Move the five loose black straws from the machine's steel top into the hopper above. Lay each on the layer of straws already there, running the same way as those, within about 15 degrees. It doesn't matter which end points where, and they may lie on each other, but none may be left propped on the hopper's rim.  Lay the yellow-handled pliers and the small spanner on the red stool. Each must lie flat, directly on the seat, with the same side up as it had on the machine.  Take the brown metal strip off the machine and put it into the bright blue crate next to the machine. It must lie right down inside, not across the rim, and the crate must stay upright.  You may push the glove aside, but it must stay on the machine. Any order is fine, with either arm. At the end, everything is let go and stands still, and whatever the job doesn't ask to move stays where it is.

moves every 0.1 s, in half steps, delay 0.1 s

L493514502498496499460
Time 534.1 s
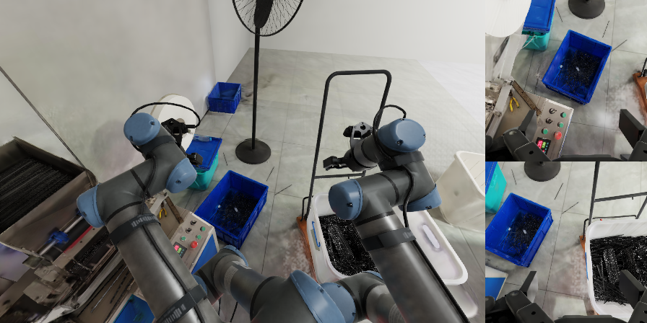C545 R586635368502588548600501494087 L447636376505588547600498492088

L486528504496494499460
L476554509492488497460
L469570511491486497474
L458594513485480495488
L451608515482476496500
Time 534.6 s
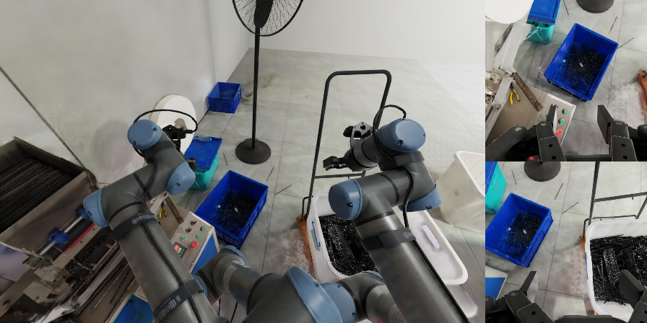C545 R586635368502588548600501494087 L442648378502591542600496502047

L446622518480472496500
L443626519482472496500
L441626518481472494500
L441628518481472494500
L444628517481472494500
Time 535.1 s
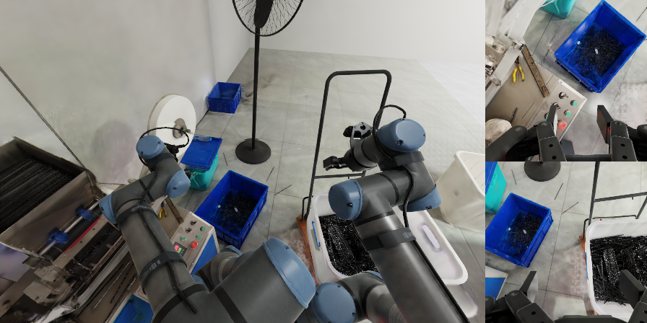C545 R586635368502588548600501494087 L429677382498596528597495525046

L444628517480472496500
L442626517480472496500
L441628518480472496500
L444624517483474494500
L446620516483474494500
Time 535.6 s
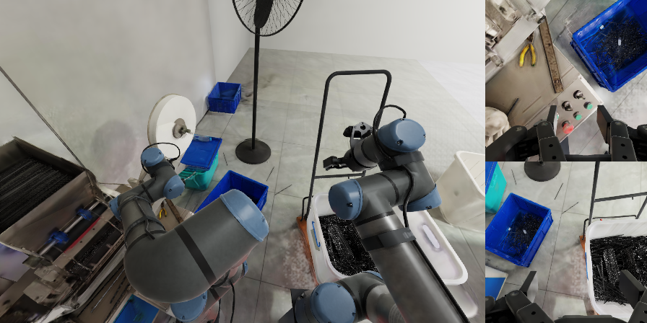C545 R586635368502588548600501494087 L415706386498599512589496546046

L453606514485476495500
L457592515486478497500
L465572511489484496500
L470560509491486497500
L479540506494492498500
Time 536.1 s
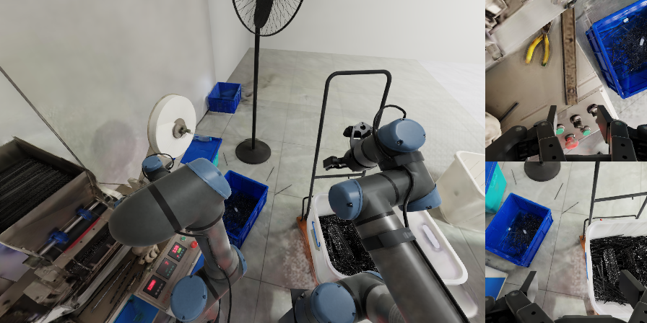C545 R586635368502588548600501494087 L406726389500600502581499559046

L485528506496494501500
L492512504
L497506503
hold
hold
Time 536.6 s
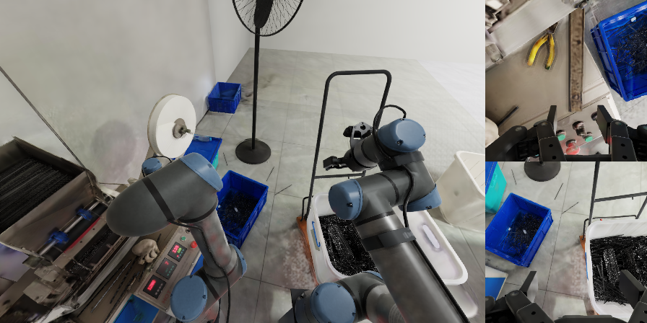C545 R586635368502588548600501494087 L405730389500600500579500561046

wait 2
L500514500
L500530500
L504560501
L506578502
L506590502
L504592501
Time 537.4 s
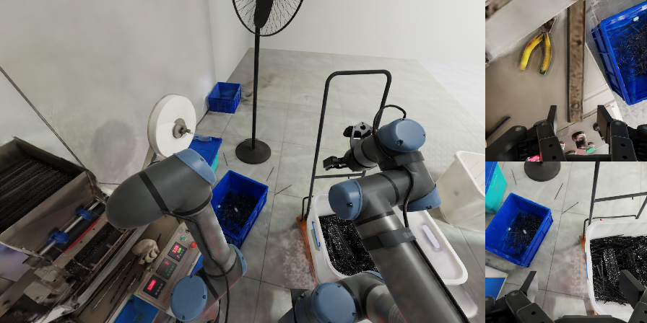C545 R586635368502588548600501494087 L405741390500600500579500561046

L504582499
L503570499
L503546499
L501532498
L503514497
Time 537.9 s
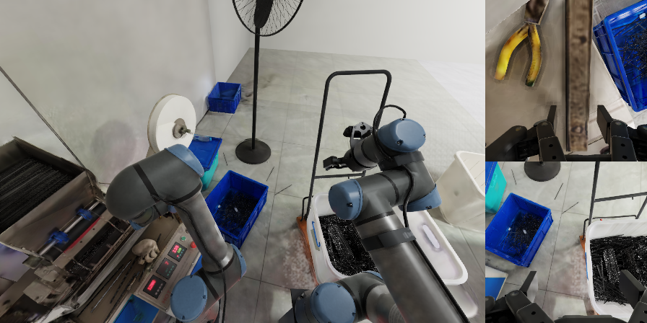C545 R586635368502588548600501494087 L405757390500600500579500561046

L501508496
L501502498
hold
hold
hold
L503500499
L503502499
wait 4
L503502499
hold
hold
hold
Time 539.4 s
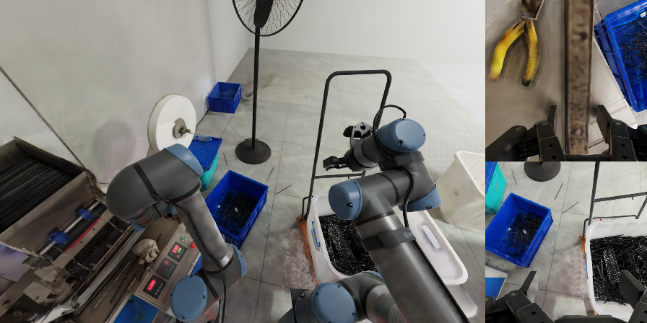C545 R586635368502588548600501494087 L406758390500600500579500561046

L500502500
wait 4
L500498500
L501496498
L501494498
L498492499
L497494501
L497496501
L497496501
L497496501
L497496503
L494496504
L494496504
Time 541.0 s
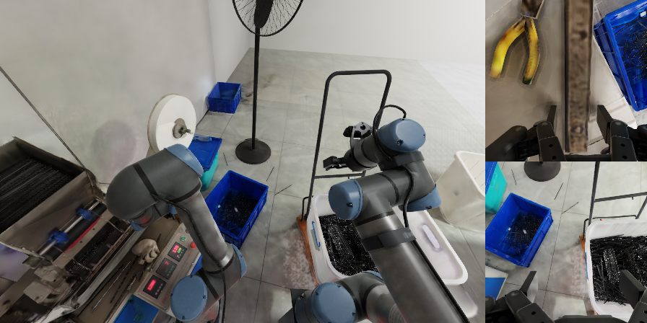C545 R586635368502588548600501494087 L406757390500600500579500561046

L497498501
hold
hold
L500498500502502501460
L500498500502502501460
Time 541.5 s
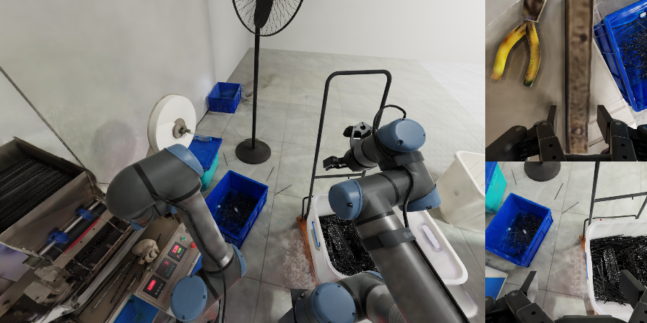C545 R586635368502588548600501494087 L405757390500600500579500561046

L500498500500500500460
L498498499500500500470
L498500499500500500474
L500500500500500500474
L500500500500500500475
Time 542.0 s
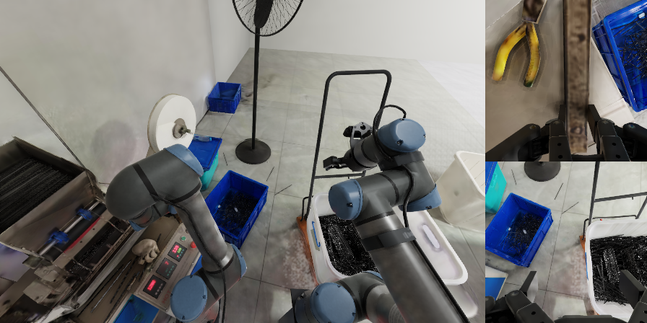C545 R586635368502588548600501494087 L405757390500600500580500561026

hold
hold
hold
L503500497498500499481
L501500498498500499490
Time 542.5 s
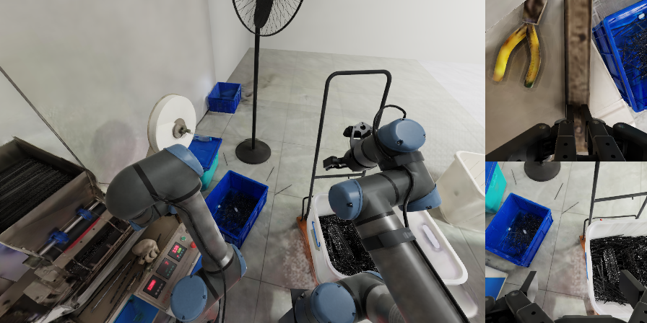C545 R586635368502588548600501494087 L405757390500600501580500561004

hold
hold
hold
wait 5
L508492490
L515482482
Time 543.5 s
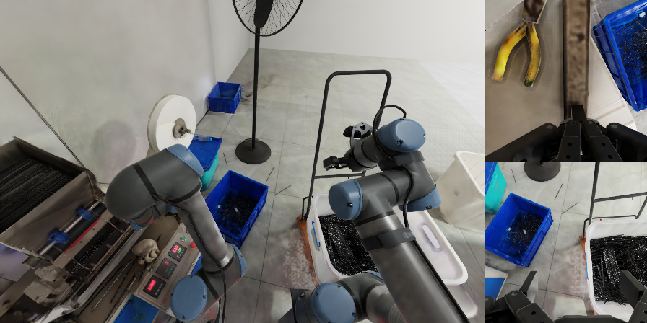C545 R586635368502588548600501494087 L406756390500600500580500561000

L533480456
L547484440
L559486423
L563484420
L561458442
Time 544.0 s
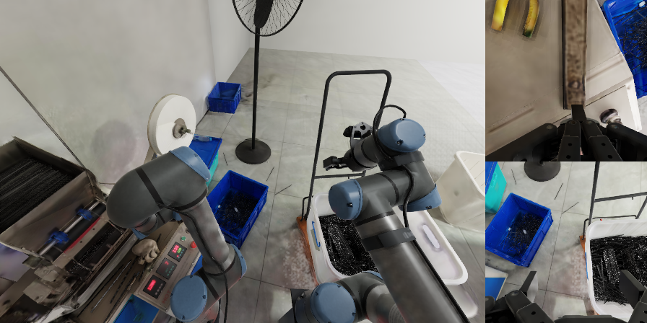C545 R586635368502588548600501494087 L416753376500600500580500561000

L557434468
L546424496
L535436501
L523454506
L515468505
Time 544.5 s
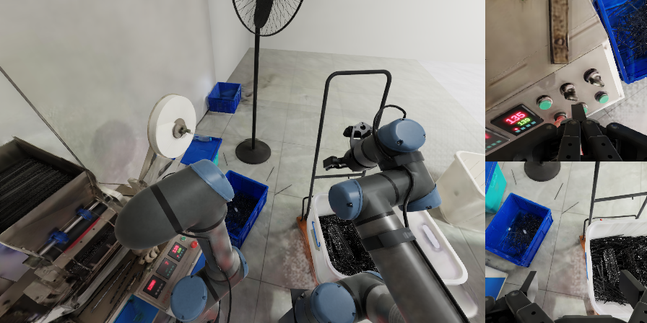C545 R586635368502588548600501494087 L426739373500600500580500561000

L508484503
L502494501
hold
hold
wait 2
L489504509500500500540
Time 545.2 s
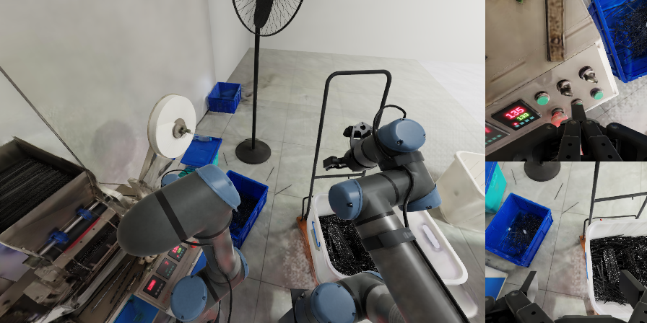C545 R586635368502588548600501494087 L427737373500600500580500561000

L477506520500500500540
L454512537500500500540
L441518546502500501529
L424526559502500501517
L415532565500500500505
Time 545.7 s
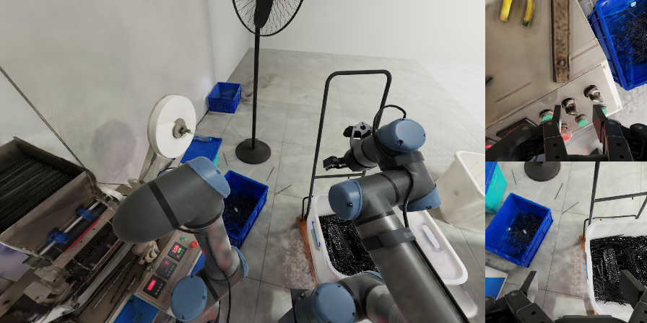C545 R586635368502588548600501494087 L418739380500600500580500561040

L426548558
L444564542
L472568522
L485564512
L499546504
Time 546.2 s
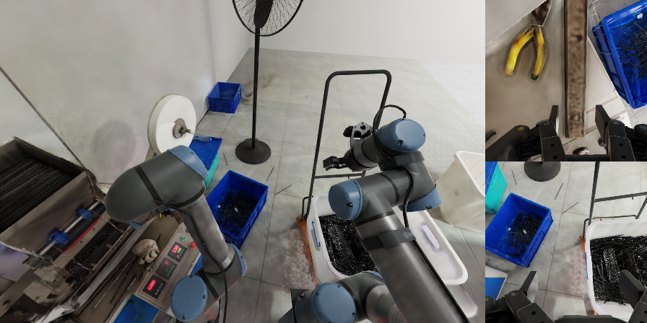C545 R586635368502588548600501494087 L405753390499600500580500561043

L500534500
L502514501
L503508499
hold
hold
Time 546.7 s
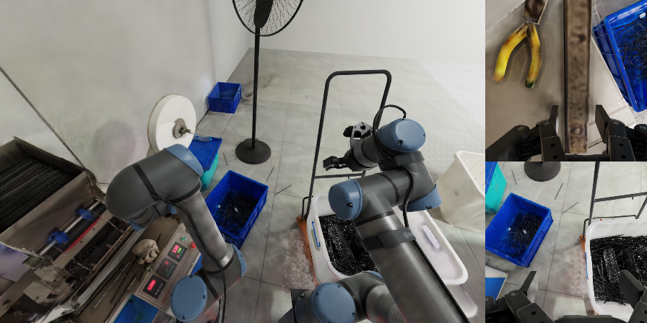C545 R586635368502588548600501494087 L405757390500600500580500561043

hold
hold
hold
hold
L502502501
hold
hold
hold
L500502500
hold
hold
hold
hold
hold
L500502500
hold
hold
hold
hold
hold
L500502500
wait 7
L500498500
L501496498
L499494497
L498494499
L497496501
hold
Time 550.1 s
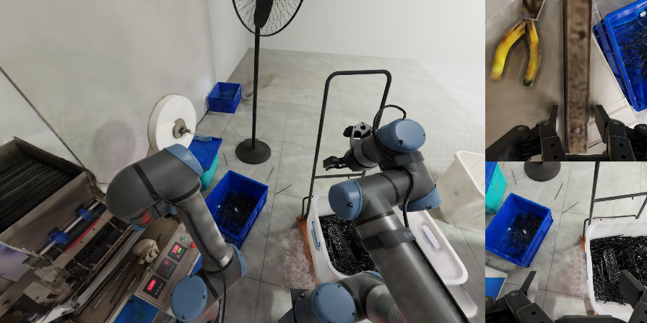C545 R586635368502588548600501494087 L406758390500600500580500561043

L499496502
L497496501
L497496503
L497496501
L497496501
L499496502
hold
hold
L497496501
L497496501
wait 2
L499498502500500500460
L499498502500500500460
L499500502500500500460
L500500500500500500473
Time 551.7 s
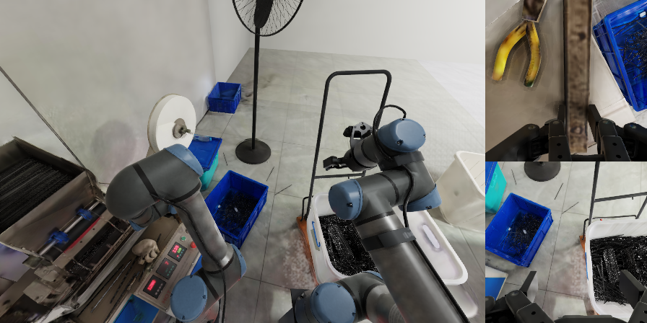C545 R586635368502588548600501494087 L405757390500600500580500561028

L500500500500500500473
L500500500500500500473
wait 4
L504490493
L511480485
L533478458
L548486438
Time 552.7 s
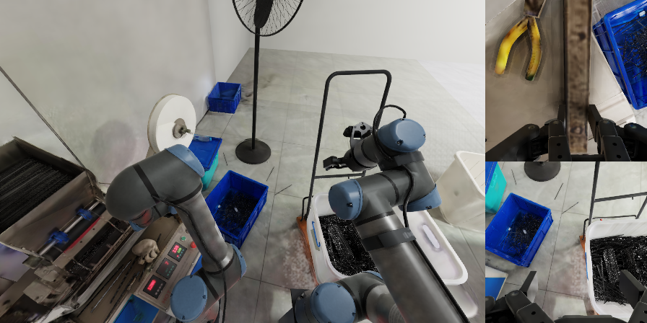C545 R586635368502588548600501494087 L408755387500600500580500561028

L560488421
L563486420
L561458444
L556434470
L544424496
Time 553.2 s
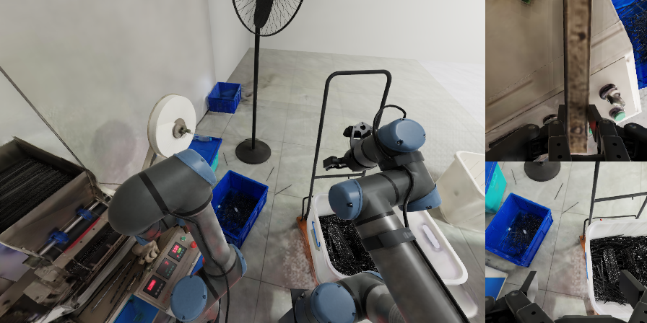C545 R586635368502588548600501494087 L420749373500600500580500561028

L536436499
L522456505
L515468505
L505484504
L504492501
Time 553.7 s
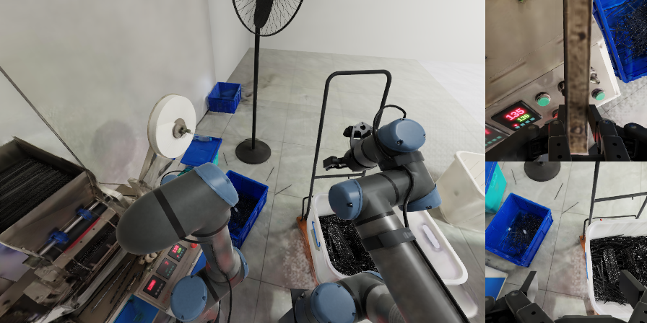C545 R586635368502588548600501494087 L427737373500600500580500561028

hold
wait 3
L511502510500502500490
L525504519500506500490
L551508536500512500490
L565510545500514500490
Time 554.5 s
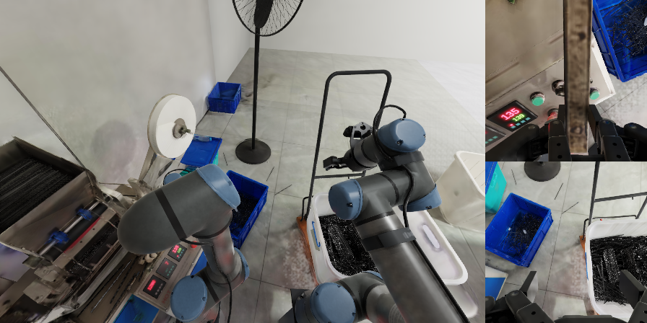C545 R586635368502588548600501494087 L431738376500600500582500558028

L589512563500520500490
L601514571500522500490
L612524581499528502490
L610532583499528502490
L599552588497532503490
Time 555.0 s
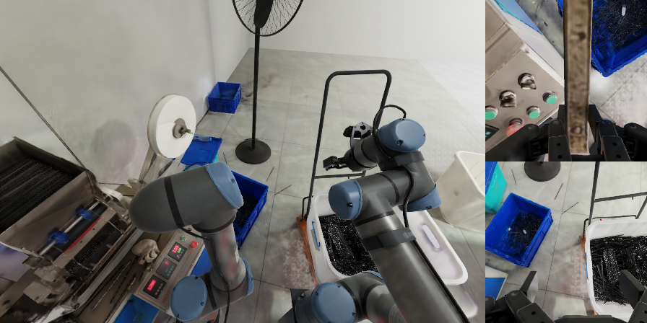C545 R586635368502588548600501494087 L454742392499600500591501541028

L591564589494534504490
L572588589491538509490
L560598585490538511490
L541614581490540511490
L533618578490540511490
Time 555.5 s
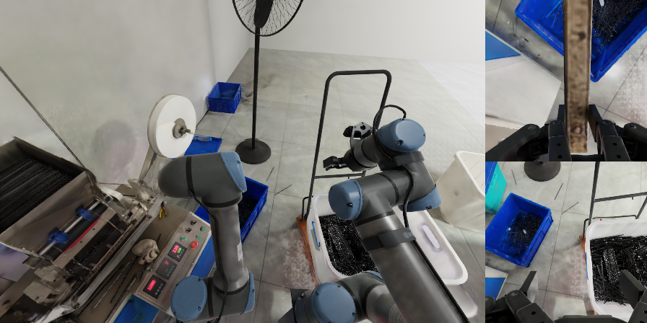C545 R586635368502588548600501494087 L471761412492600495599509513028

L525624576487540513490
L525624576487538515490
L522624573487538513490
L523624571487538513490
L521630564490534511490
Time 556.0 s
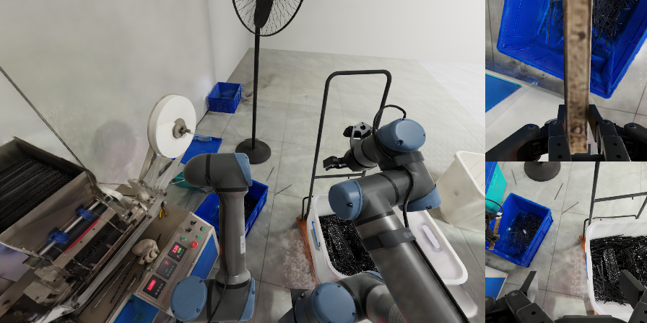C545 R586635368502588548600501494087 L476789430479597490596519481028

L518634559490530511490
L515640545493524508490
L513642538494520506490
L508646521494514504490
L503648516497510503490
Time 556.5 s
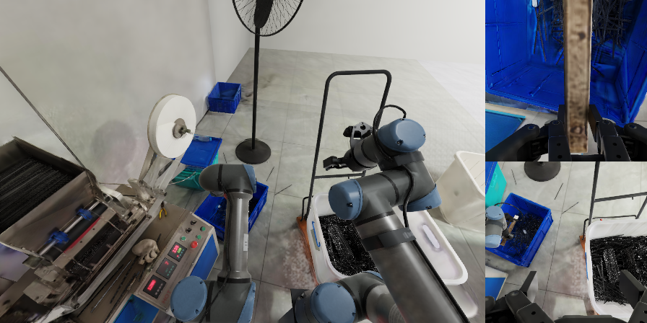C545 R586635368502588548600501494087 L480820441471595490590523462028

L501650504
L500650500
L499648496
L499648497
L499648497
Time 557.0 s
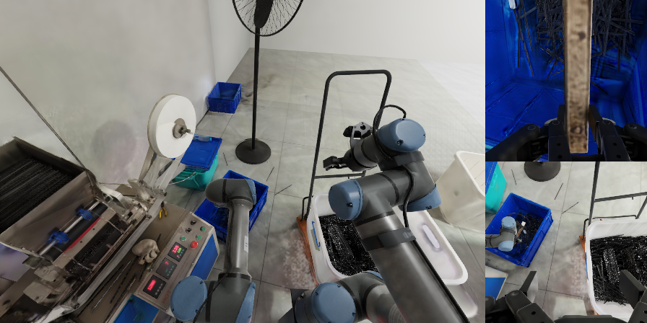C545 R586635368502588548600501494087 L480854442470595490589524461028

L499646497
L498630493
L497618495
L497594495
L497582495
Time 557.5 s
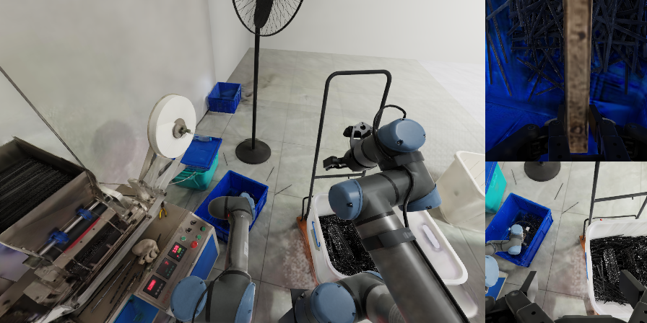C545 R586635368502588548600501494087 L480882443470595490589524460028

L497560495
L497552495
L497538495
L497532495
L499518496
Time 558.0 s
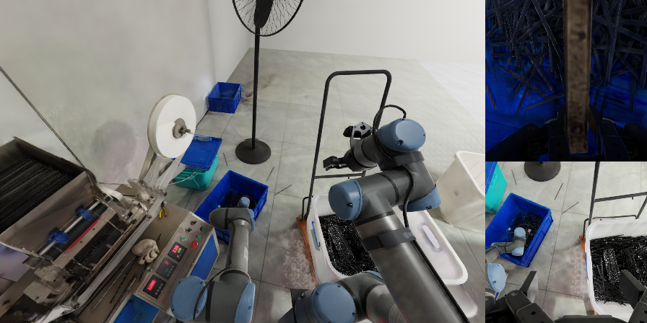C545 R586635368502588548600501494087 L480892442470595490589524460028

L499510496
L497504495
L497504495
L497504495
L497504495
L497504495
L499504496
L501502496
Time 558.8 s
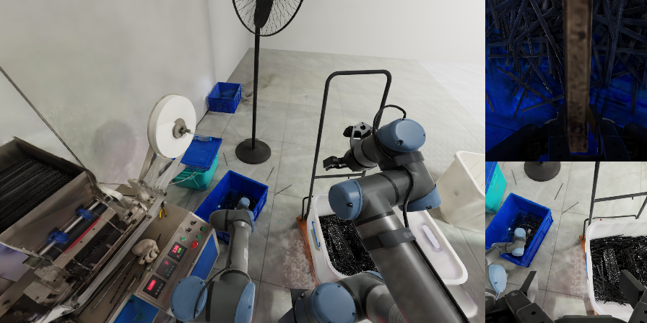C545 R586635368502588548600501494087 L479893442470595490589524460028

L501502498
hold
hold
hold
L499498502500500500518
L499498502500500500518
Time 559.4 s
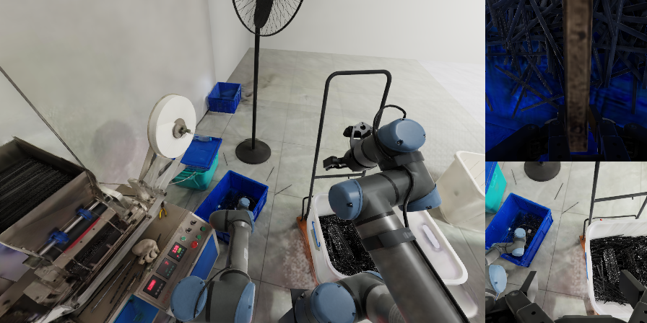C545 R586635368502588548600501494087 L479894442470595490589524460028

L500498500500500500518
L501498503500500500512
L501496503
L501494504
L500480500
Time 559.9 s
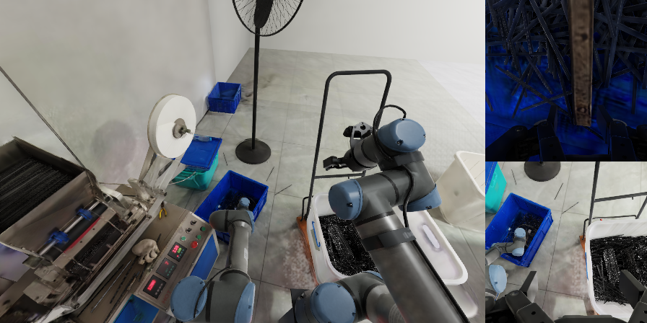C545 R586635368502588548600501494087 L479894441470595489589523460046

L500462506
L501432509
L502416507
L502386507
L502370507
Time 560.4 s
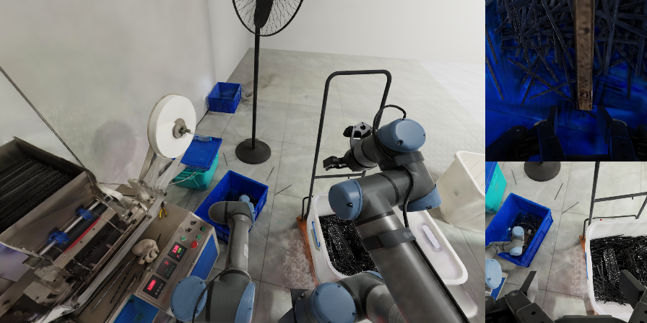C545 R586635368502588548600501494087 L479882441470595489589523460046

L501354509
L501352509
L502350507
L503350505
L501350503501502498500
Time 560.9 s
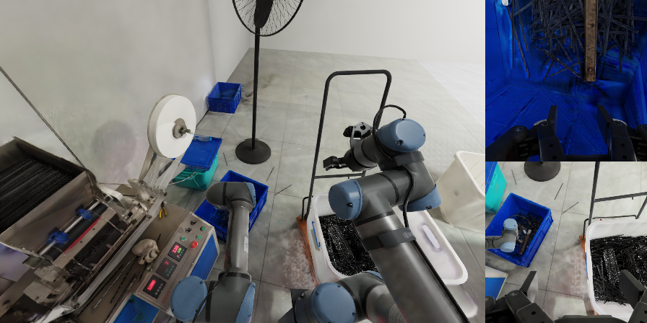C545 R586635368502588548600501494087 L479847441470595489589523460046

L500350500
L494352494499512497500
L489352488499516496500
L484354478500526494500
L482356473499530491500
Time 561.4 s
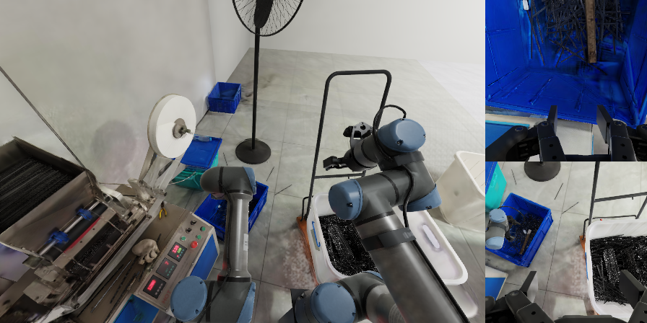C545 R586635368502588548600501494087 L478817439471595491586521453046

L475360462497540489500
L472362457498546487500
L470364452498550487500
L470366452498552487500
L468366449496552486500
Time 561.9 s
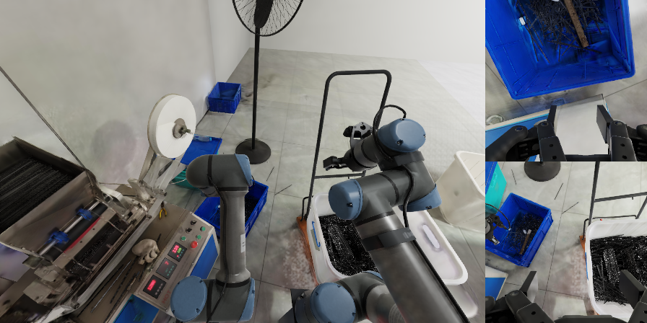C545 R586635368502588548600501494087 L471783428479598497564512424046

L467366447496552486500
L465368446496554486500
L465368446496554486500
L455374445496558486500
L447378444496562486500
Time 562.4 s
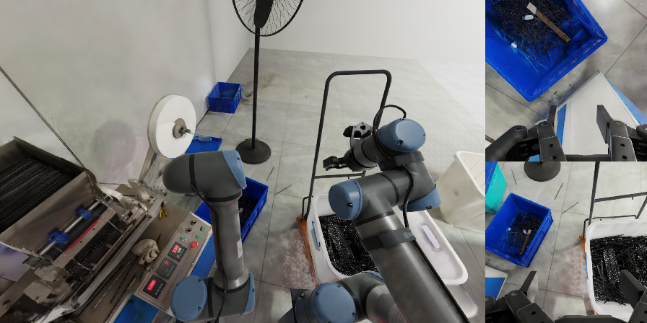C545 R586635368502588548600501494087 L463753415490599500526503404046

L430394445497568489500
L422402449497568491500
L411424451498570493500
L408436455498570493500
L401454456497572495500
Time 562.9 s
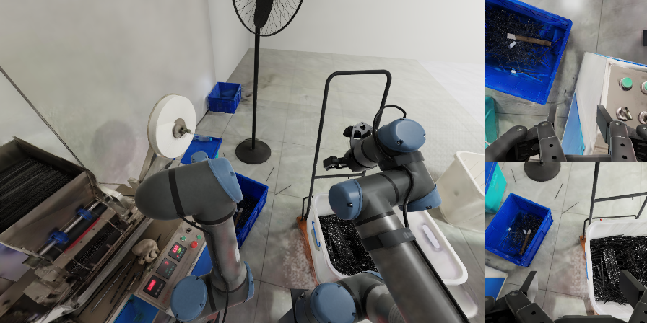C545 R586635368502588548600501494087 L445733403498600501471500404046

L395462461497570497500
L388476463498570499500
L383484465501570498500
L382492467501568498500
L384496470500568500500
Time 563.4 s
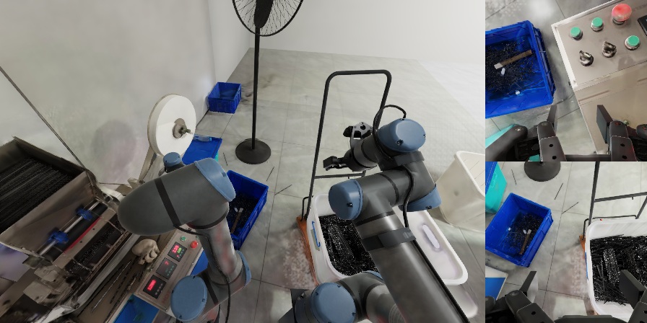C545 R586635368502588548600501494087 L419728395500600500424500435046

L396498476502560501500
L406500477500552500500
L426498482500540500500
L439498486500534500500
L459500491500524500500
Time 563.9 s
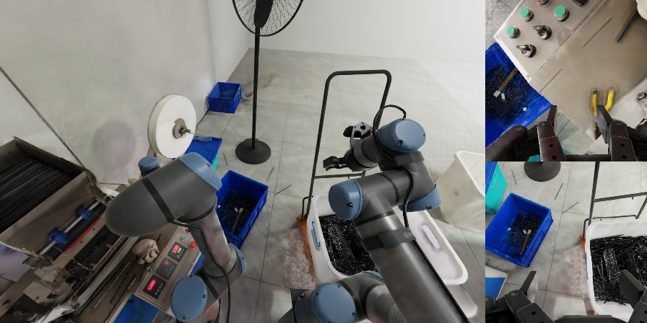C545 R586635368502588548600501494087 L400728390500600500406500467046

L470500494500516500500
L489500496500508500500
L494498498
hold
hold
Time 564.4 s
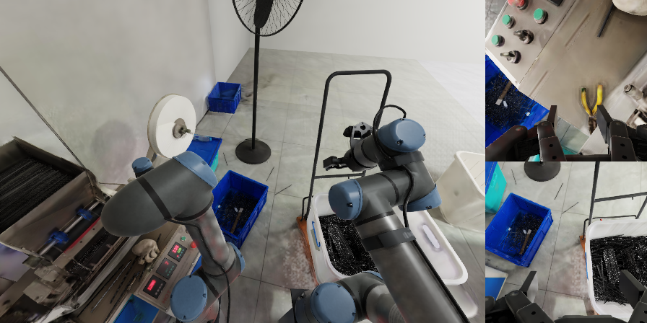C545 R586635368502588548600501494087 L395728389500600500403500476046

hold
hold
L495514503504500501478
L491528503508500503478
L484558503514500503479
L480572502516500503493
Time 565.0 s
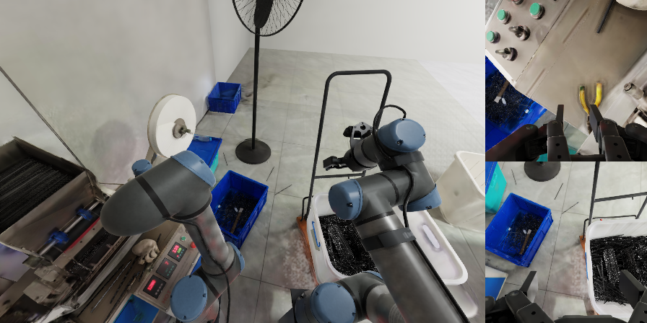C545 R586635368502588548600501494087 L394732390499600504403500476023

L480588504516500503500
L481590506511500504500
L485580506508500503500
L490566505
L496546505
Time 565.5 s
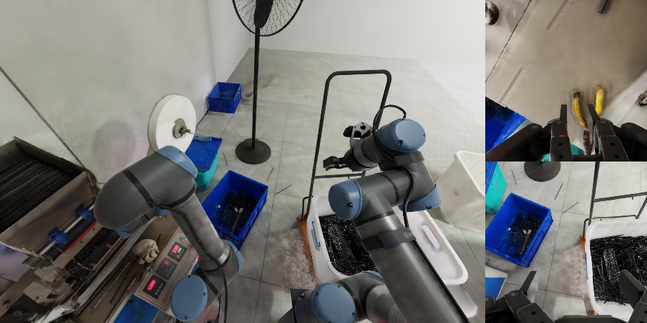C545 R586635368502588548600501494087 L389750391496599513403499476024

L499534504
L499516502
L500506500
hold
hold
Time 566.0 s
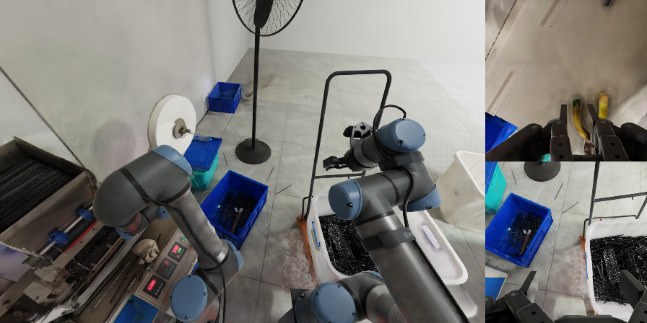C545 R586635368502588548600501494087 L389754392496599513403500476024

L502502501
L502504501
L502506501
L502506501
L502506501
L502506501
L502506501
L502506501
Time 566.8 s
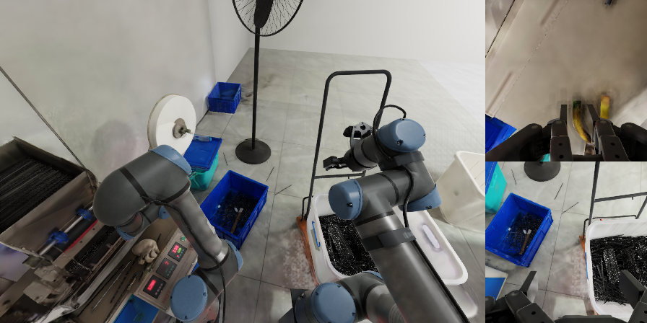C545 R586635368502588548600501494087 L389755392496599513403500476024

L502506501
L502506501
L502506501
L502506501
L502506501
